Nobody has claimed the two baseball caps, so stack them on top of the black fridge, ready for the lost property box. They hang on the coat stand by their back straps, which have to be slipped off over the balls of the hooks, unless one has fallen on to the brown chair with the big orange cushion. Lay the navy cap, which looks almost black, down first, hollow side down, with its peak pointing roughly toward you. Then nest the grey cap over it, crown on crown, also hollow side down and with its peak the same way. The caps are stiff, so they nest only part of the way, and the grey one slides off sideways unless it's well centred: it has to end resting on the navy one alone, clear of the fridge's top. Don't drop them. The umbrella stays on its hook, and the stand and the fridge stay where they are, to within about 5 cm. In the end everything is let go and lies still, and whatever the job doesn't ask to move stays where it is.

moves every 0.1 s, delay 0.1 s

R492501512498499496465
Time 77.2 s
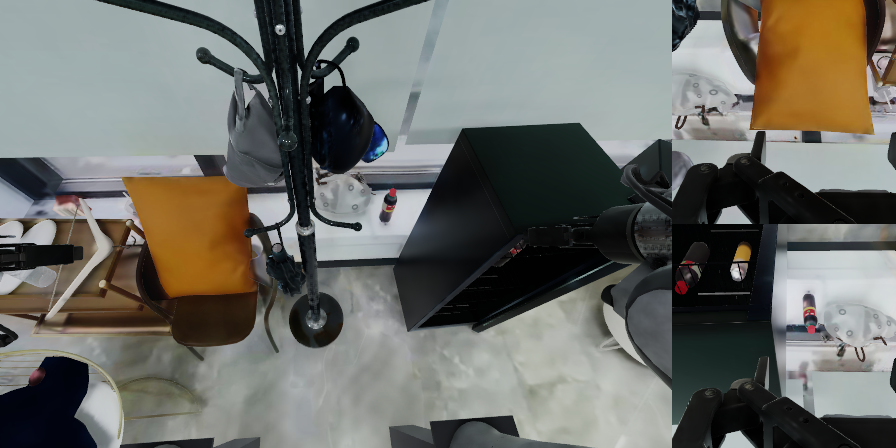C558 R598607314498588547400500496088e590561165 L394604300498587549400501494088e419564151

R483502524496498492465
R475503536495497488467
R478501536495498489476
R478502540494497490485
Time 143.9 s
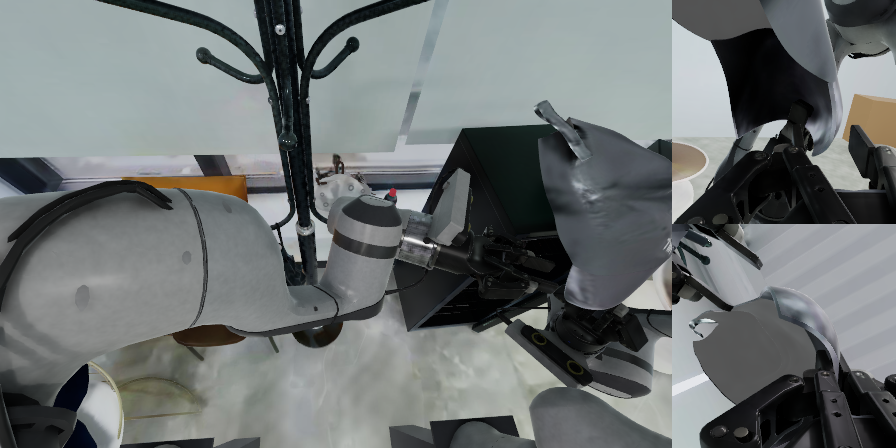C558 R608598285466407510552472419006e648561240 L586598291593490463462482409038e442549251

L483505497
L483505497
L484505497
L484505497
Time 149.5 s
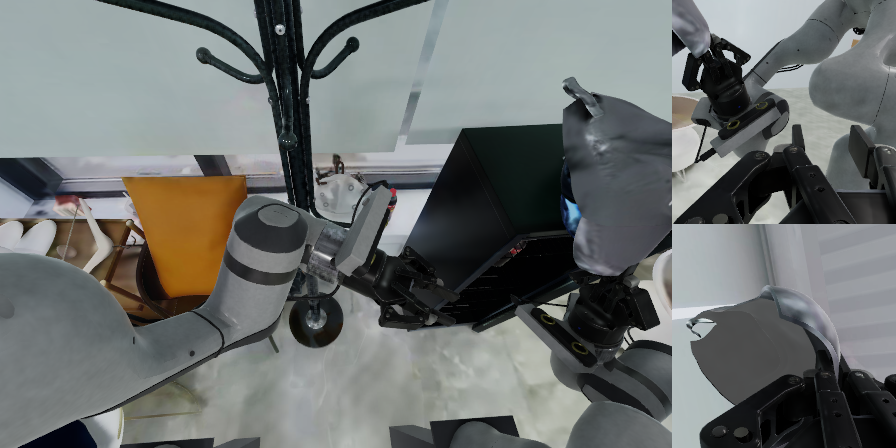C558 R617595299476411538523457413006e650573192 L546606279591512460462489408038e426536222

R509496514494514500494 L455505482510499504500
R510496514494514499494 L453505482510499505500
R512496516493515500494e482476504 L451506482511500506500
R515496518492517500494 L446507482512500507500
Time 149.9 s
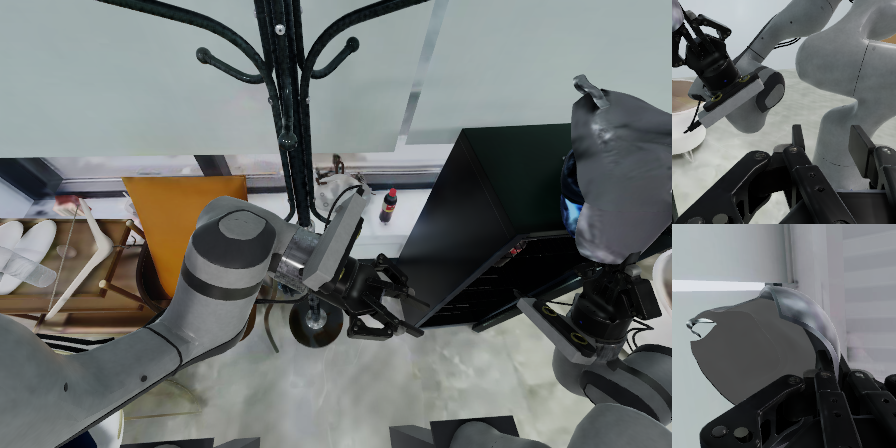C558 R620594304482413546513451414006e647569191 L535608276590521462462493408038e422535211

R511497514494514499494 L455505485510500505500
R512498515493514499494 L454505485510500505500
R514498517493515499494 L452506484511500506500
R517497520493516500494 L448507484512500507500
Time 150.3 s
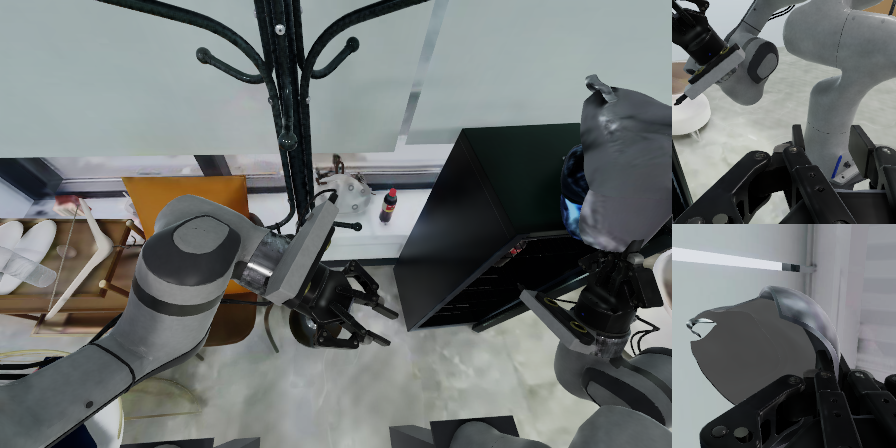C558 R623594309488417554502445416006e643564192 L523610273588530463462498408038e419536200

R514497515495513499494 L456504486510500505500
R515497517495514499494 L455504486511500506500
R518497519494515500494 L453506486511500507500
R521496522493516500494 L449507487512500508500
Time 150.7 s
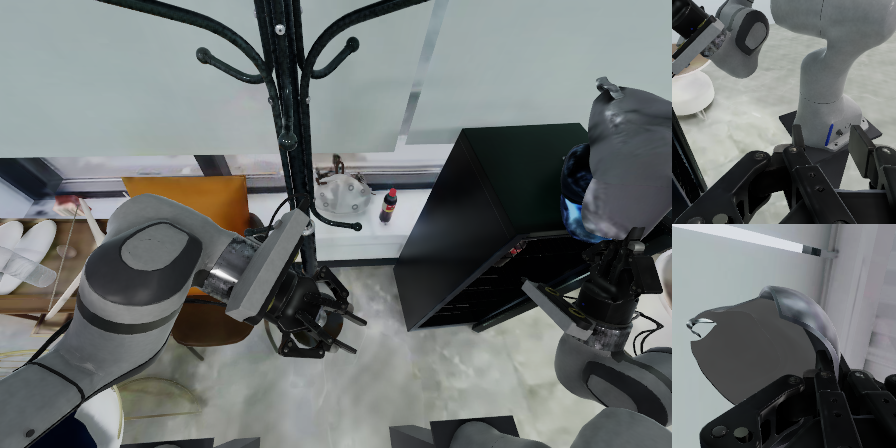C558 R627593315495420560493440420006e640561193 L511611271585540466461504408038e416538190

R517496517495513500494 L458505488510500506500
R518497518495513499494 L457505488511500506500
R520497520495514499494 L455506487511500507500
R522496523494516499494 L452507487512500507500
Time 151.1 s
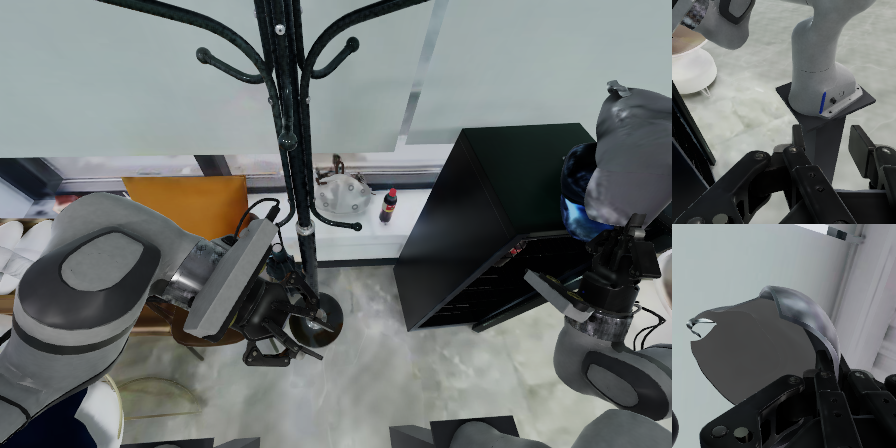C558 R631593321503425566484435426006e639559194 L498613269581549469460508409038e415542180

R519495519496513499494 L459505488511500506500
R518494517497512499494 L463505488510500505500
R518494515497511500494 L468505489509500504500
R518493515498510500494 L471505490508500504500
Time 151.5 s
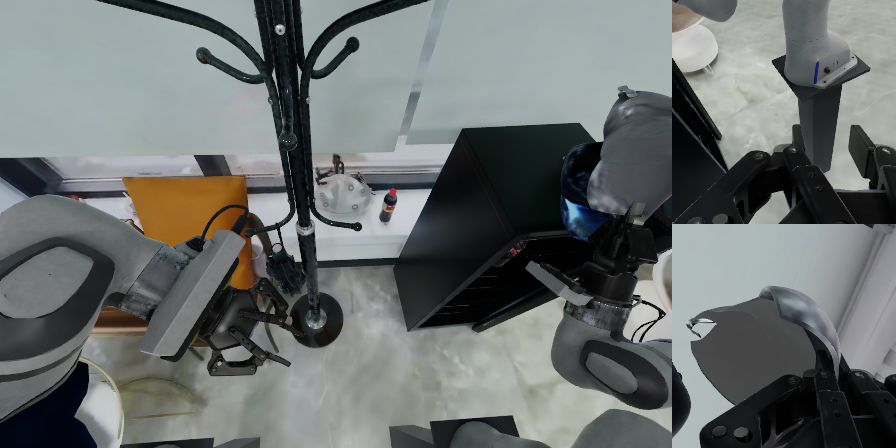C558 R635594326511429570476430432006e638558195 L488615267578557473460512409038e414546171

R515492514499508499494 L474505491508501503500
R514492512499507499494 L478504492507501502500
R514492512500506499494e510511496 L482503493506501502500
R513491511500506500494e511512495 L484503494506501501500
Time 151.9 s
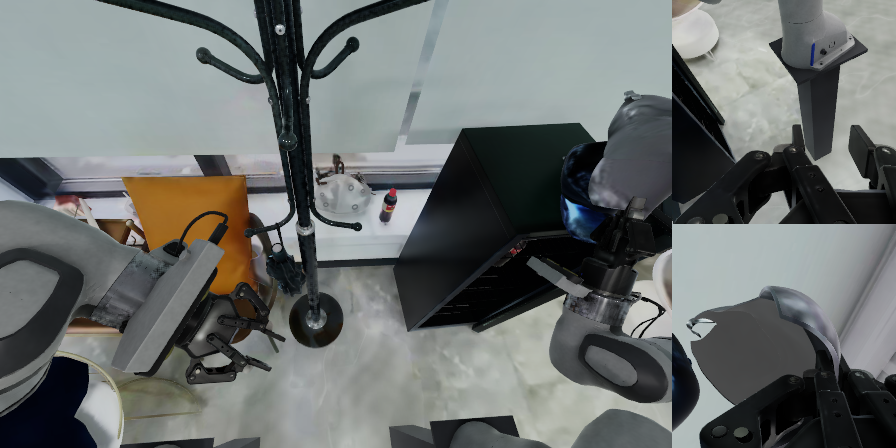C558 R636594329514432572472428437006e638558195 L482615266576561476460515410038e414550166

R514490511501506500494 L485503494506502501500
R514489510501506500494 L486503494506502501500e509512484
R513489511501505500494 L486503494505502501500e510512485
R512489510502504500494 L488503495505501500500
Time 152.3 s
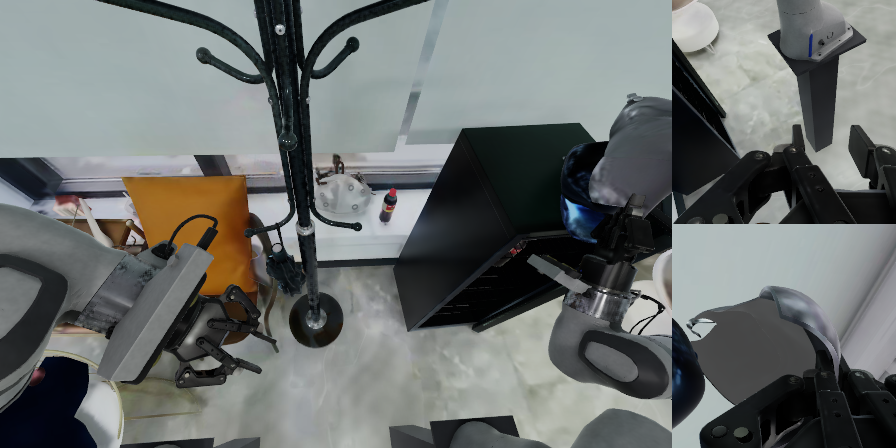C558 R638595331517433572470427439006e639559195 L478616265575563478460516410038e415552164

R511489508502503500494e512513495 L491504496504501500500
R510489507502503500494e511513495 L495504496504502500500
R511490505503503500494 L496503495504502500500
R510489504503503500494 L497503496504502500500
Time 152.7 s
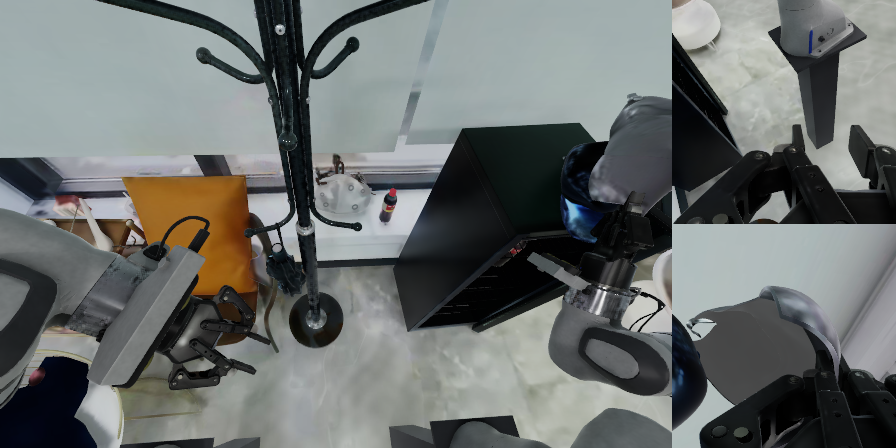C558 R638594332517433572469427440006e640560195 L477616265574563479460516410038e416553162

R510490504503502500494 L497503496504502500500
R509492504 L497503496503502500500
R507495503 L498502498
R504498502 L499501499
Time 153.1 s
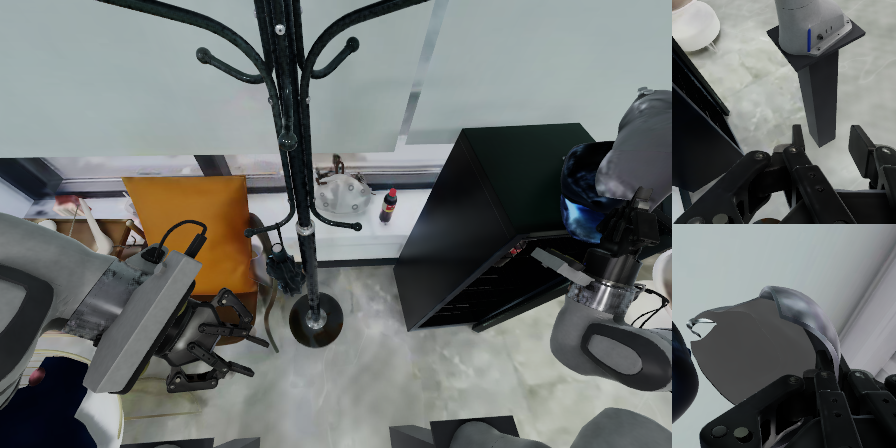C558 R640592333518431571468428438006e641561194 L476616264574564479459519411038e416554161

hold
R500502499
R500502499
R499502499
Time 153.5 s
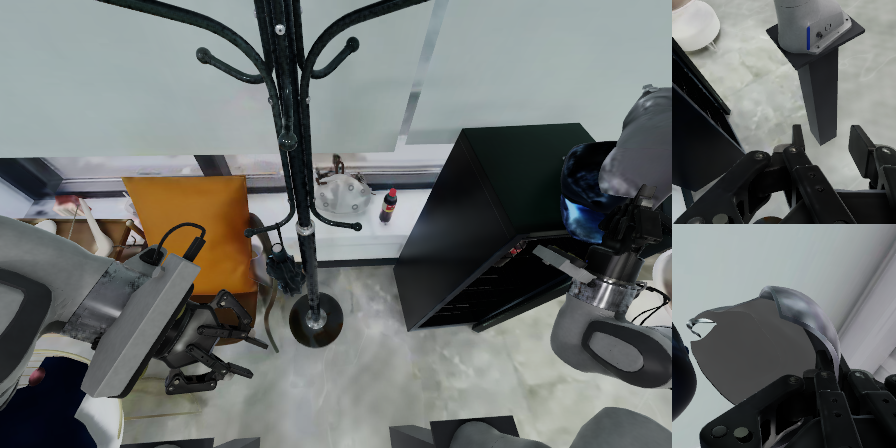C558 R641592333519431570468428438006e642562194 L476616264574564479458520411038e417554160

hold
R498501499
R498501499
R497502501498501501494
R495504503497502501494
R494504503497503501494
R492504504497503501494
R492504505496503502494e505506497
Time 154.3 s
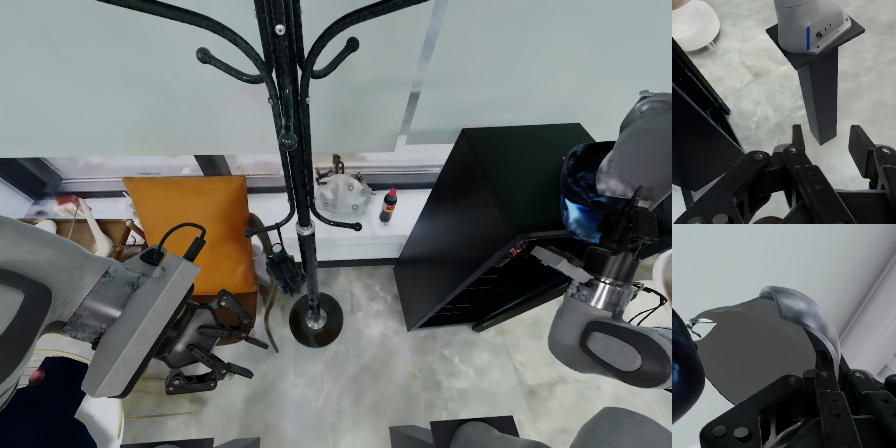C558 R640593334521434572467426441006e643562194 L476616264574564479458520411038e417554160

R493503505497503502494e505508495
R494503503497503502494
R495503502498503502494
R496503501
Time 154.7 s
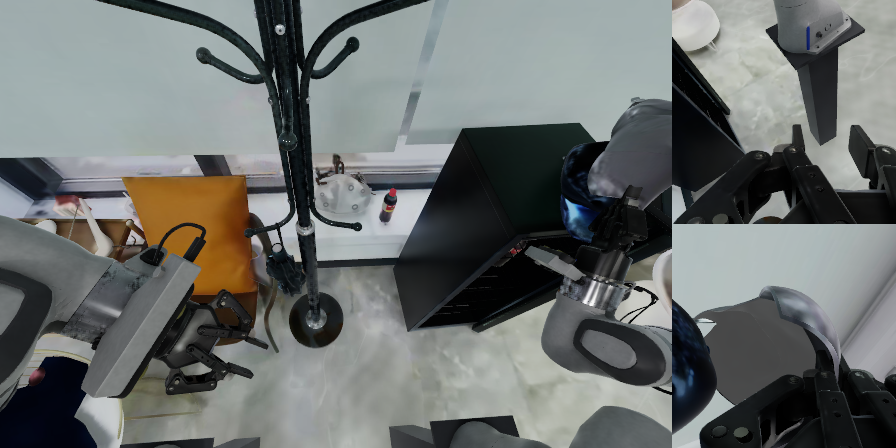C558 R639595335524437573467423445006e644563195 L476617264574564479458520411038e417554161

R496504501
R498506500e509510500
R499506500e510511499
R500506499
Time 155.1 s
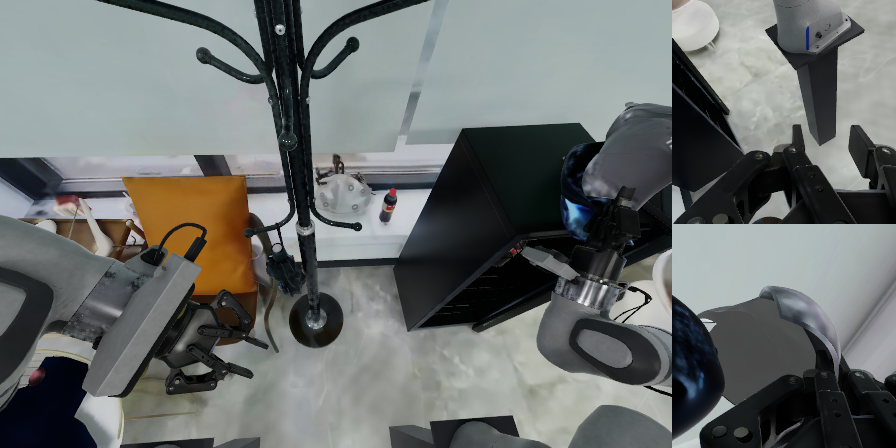C558 R638598336525438574467422447006e645564195 L476617264574564479458519411038e417554161

R499505498
R499503498
R499503498
R500502498503500499494e510512501
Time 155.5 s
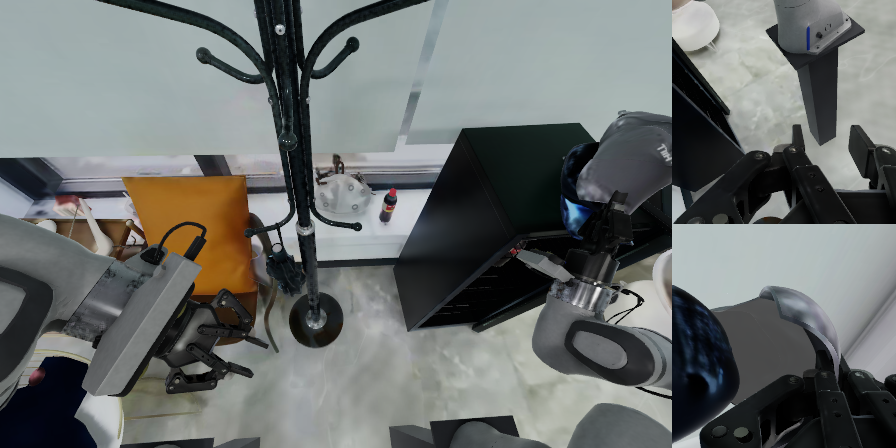C558 R638601336526440575468421448006e648566196 L476616264574564479458519411038e417554161

R500501498503500499494e510512500
R500501498503500499494
R500501498503500499494
R500500498503500499494
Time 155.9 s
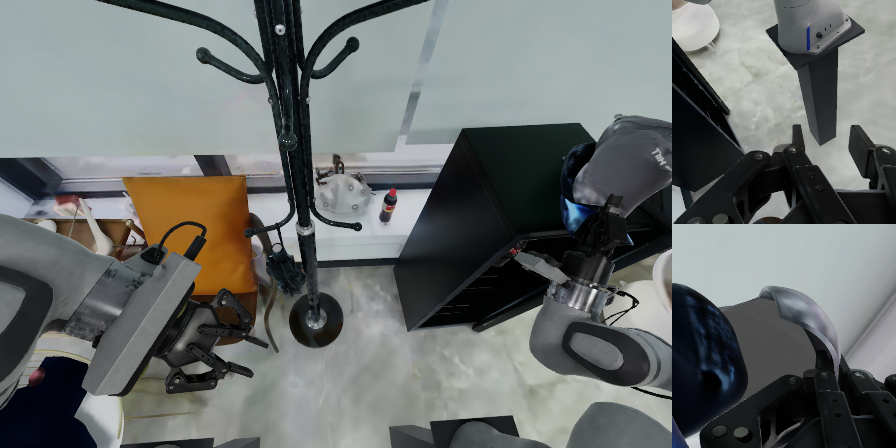C558 R638603336526440575467421448006e650568197 L476616264574564479458519411038e417554161

R500501498503500499494
R499503498503500499494e510512501
R499503498e510513500
R500505498
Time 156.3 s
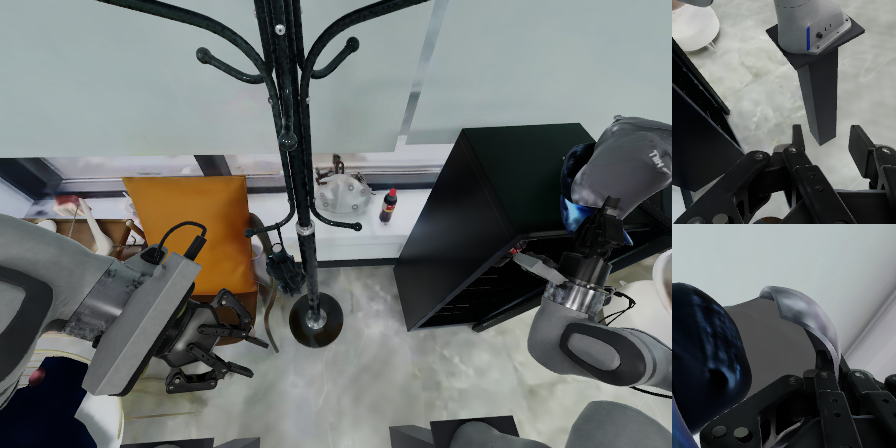C558 R638605336526439575467422447006e651570198 L476616264574564479458519411038e417554161

R500506497
R500506498
R500504498
R500503498
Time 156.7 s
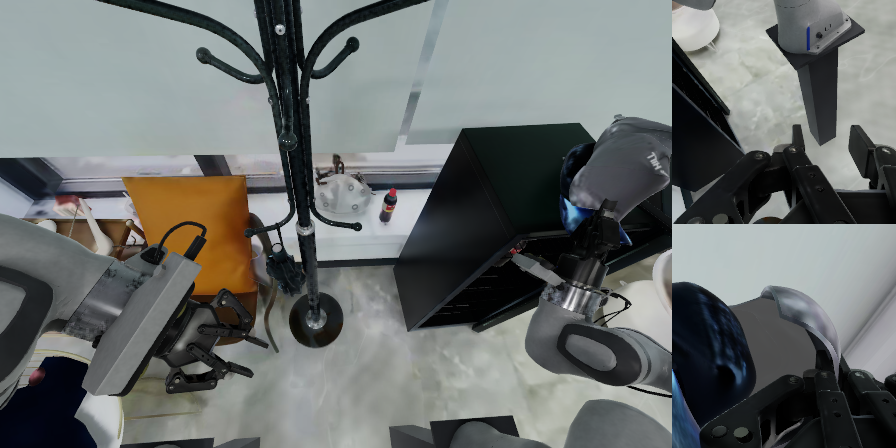C558 R638606336526438574466422447006e653573199 L476616264574564479458519411038e417554161

R500502498
R500502498
R500501498
R499501498
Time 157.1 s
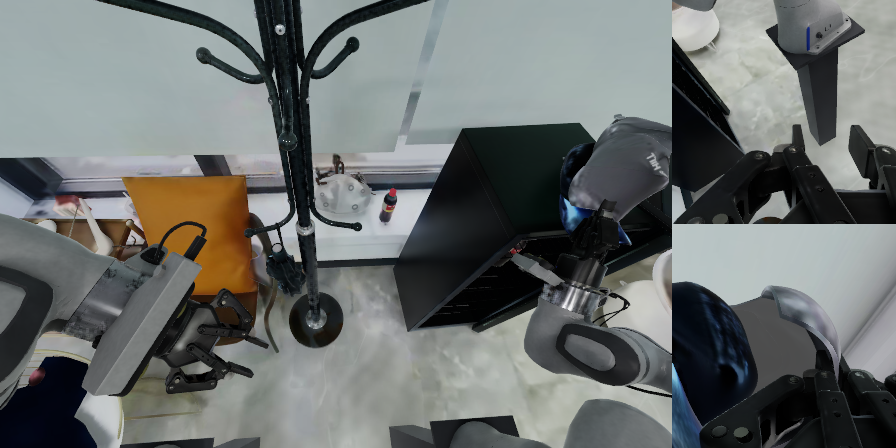C558 R638606336526438574467422446006e654573199 L476616264574564479458519411038e417554161

R499501498
hold
hold
hold
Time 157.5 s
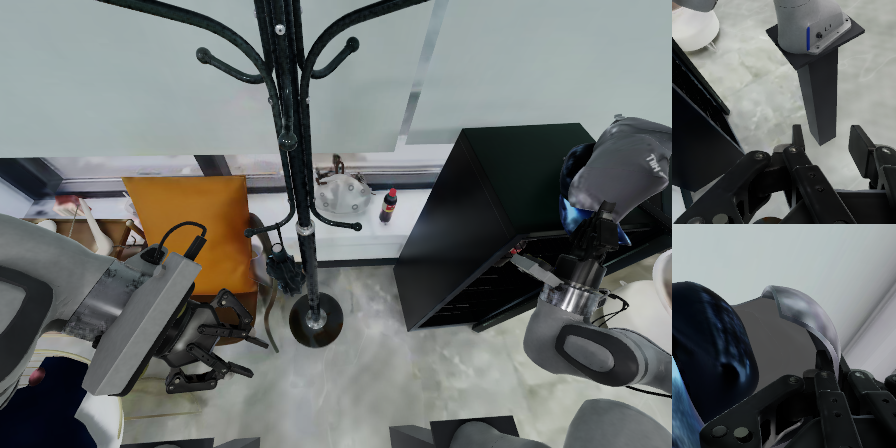C558 R638607336526437574467423446006e654573199 L476616264574564479458519411038e417554161

hold
hold
R500497500500500500514
R500495500500500500513
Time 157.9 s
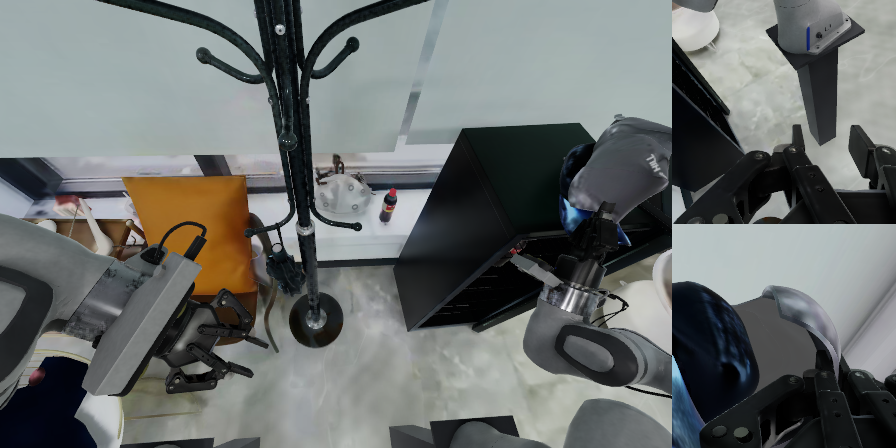C558 R638607336526437574467423446007e654574199 L476616264574564479458519411038e417554161

R500495500500500500513
R500495500
R498500495
R496504490
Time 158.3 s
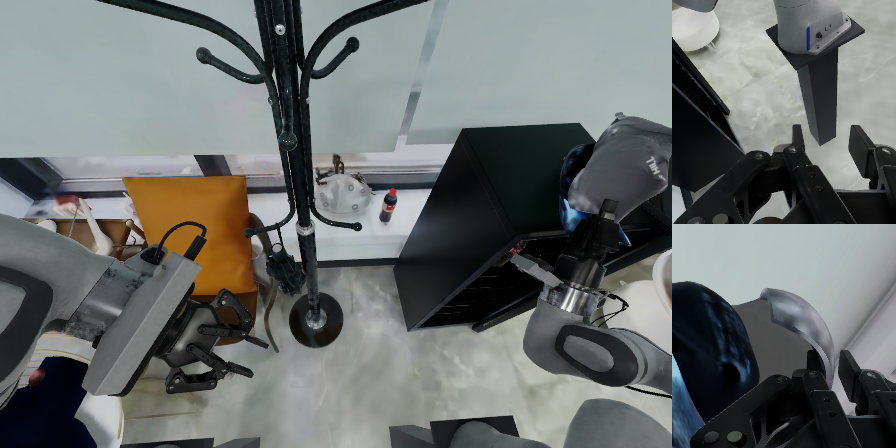C558 R638607336526437574467423446020e654574199 L476616264574564479458519411038e417554161

R494508485500500500505
R493512480500500500505e499506488
R493514476e499507486
R493515474
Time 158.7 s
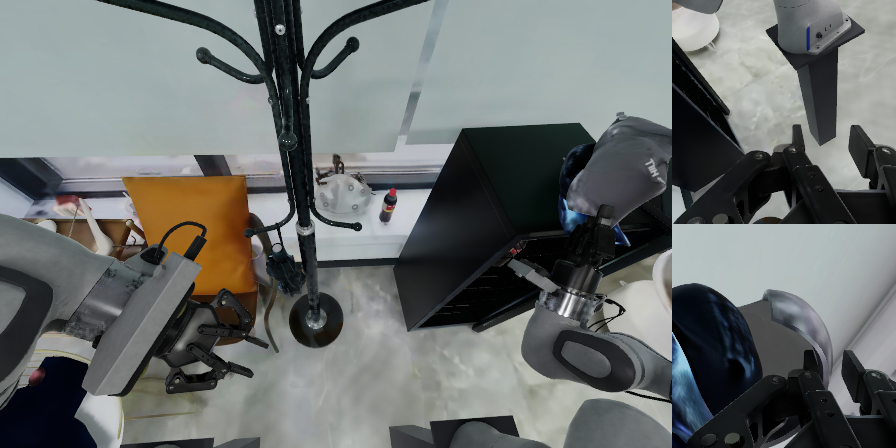C558 R636610333524438574467423446025e654575198 L476616264574564479458519411038e417554161

R495513475
R495510478
R496507481
R496505483
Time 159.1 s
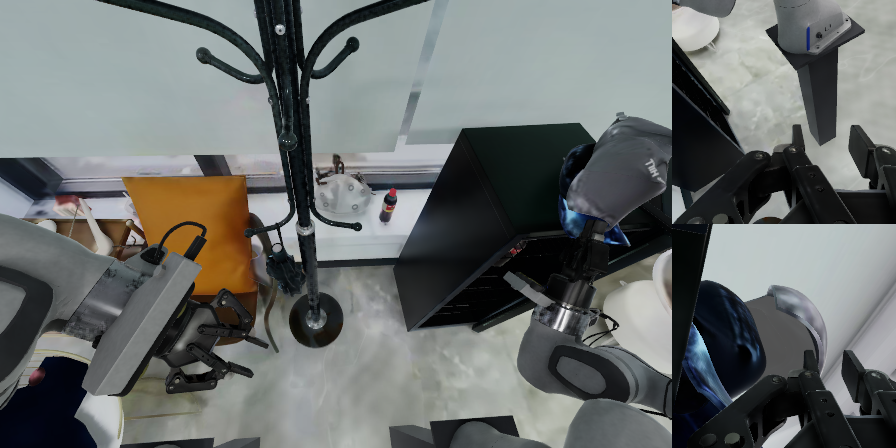C558 R635615327525438574467422446025e655576196 L476616264574564479458519411038e417554161

R497504485e499508488
R497504486e499508487
R497504487
R497504487
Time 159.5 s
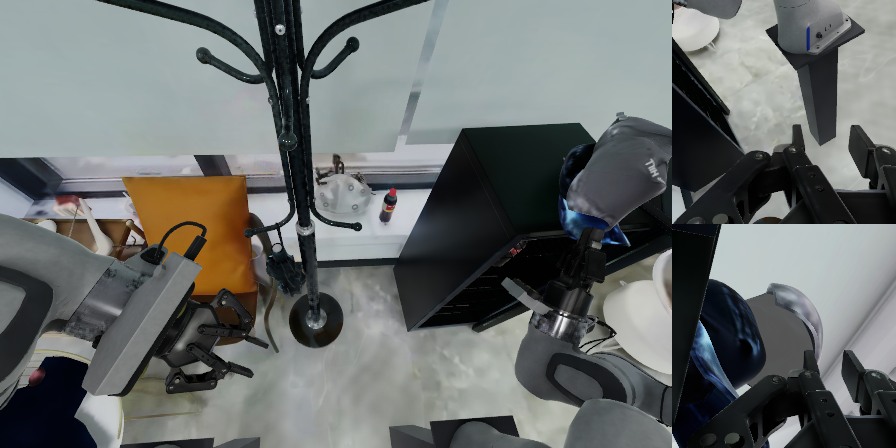C558 R634617325524438574467423446025e655578195 L476616264574564479458519411038e417554161

R497503489
R498500491
R499498493
R499497494
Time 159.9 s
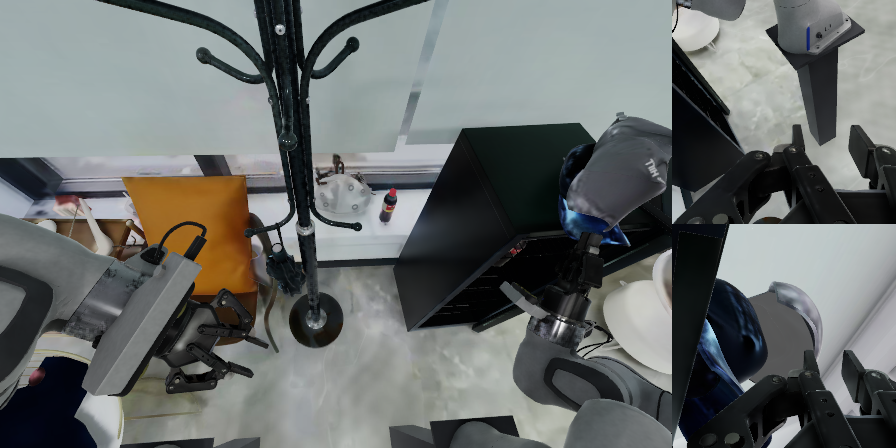C558 R633618323525438574467422446025e655579194 L476616264574564479458519411038e417554161

R499497494
R499497494
R500497494
R500498496
R500499497
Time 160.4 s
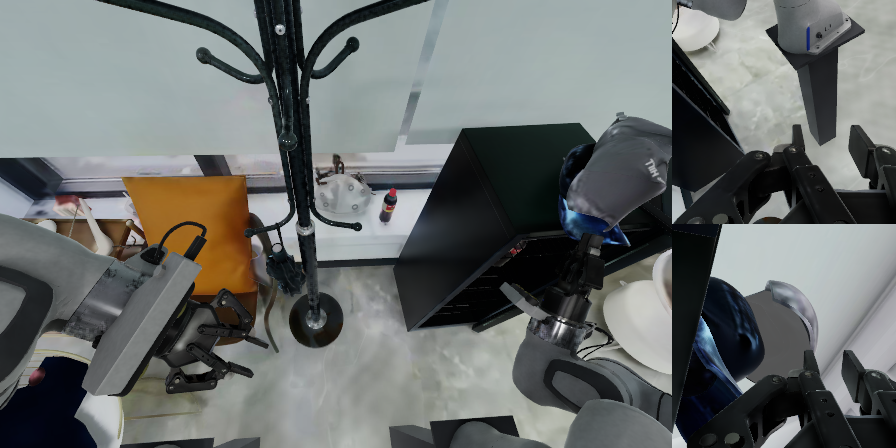C558 R633617322525438574467423446025e655579193 L476616264574564479458519411038e417554161

hold
hold
hold
hold
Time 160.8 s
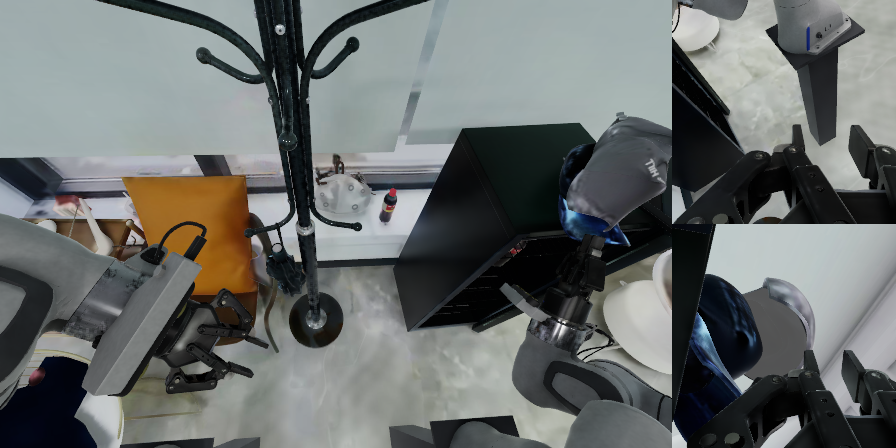C558 R633617321526437574467423446025e655579192 L476616264574564479458519411038e417554161

hold
hold
hold
hold
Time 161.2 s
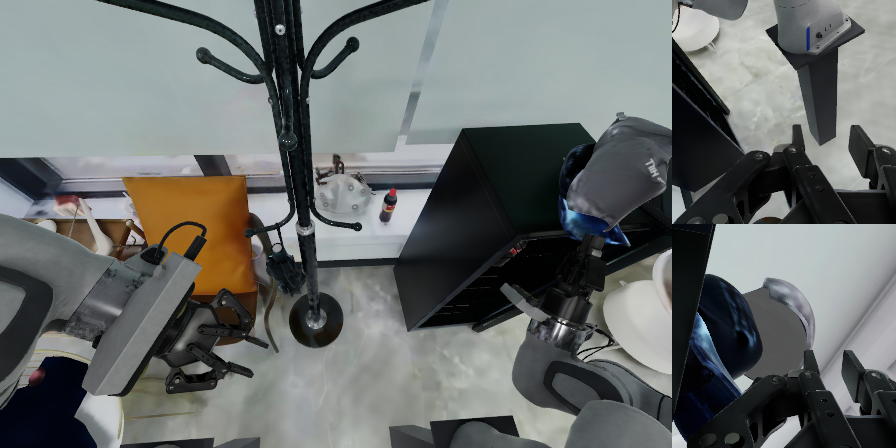C558 R633617321526437574467423446025e655579192 L476616264574564479458519411038e417554161

hold
hold
hold
hold
